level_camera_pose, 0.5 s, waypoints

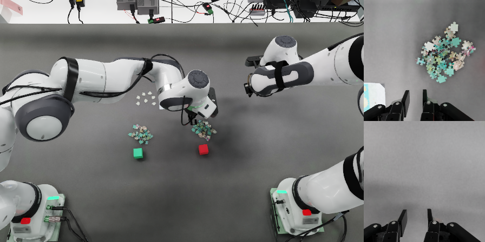R 358 940 549, 0 100 0, 99 0 16, 35. L 56 966 438, -2 100 7, 11 7 -99, 25. Camera 1024, 2 92 40, 100 -2 0
R589735387500600500599500516035 L514741360498600507511507401025

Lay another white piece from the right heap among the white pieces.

L541747347501599510511510401024
